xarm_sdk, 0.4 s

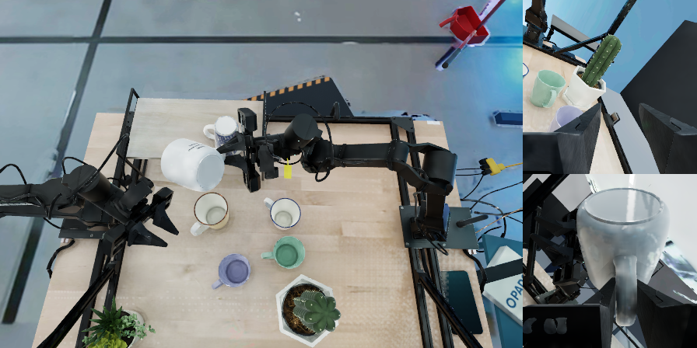R 91 113 321, -30 93 20, 68 7 73, 14. L -79 212 270, -49 -86 -11, -73 35 58, 35. Camera -171 5 899, 36 2 -93, 3 -100 -1
right.set_servo_cartesian([91.3, 113.4, 320.7, 74.8, -41.1, -152.0])
right.set_gripper_position(146)
left.set_servo_cartesian([-79.5, 212.0, 270.4, 100.6, -53.5, -38.4])
left.set_gripper_position(376)

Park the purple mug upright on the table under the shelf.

right.set_servo_cartesian([125.9, 112.6, 328.5, 74.2, -45.9, -155.8])
right.set_gripper_position(0)
left.set_servo_cartesian([-95.9, 200.6, 244.3, 130.4, -63.3, -67.8])
left.set_gripper_position(388)
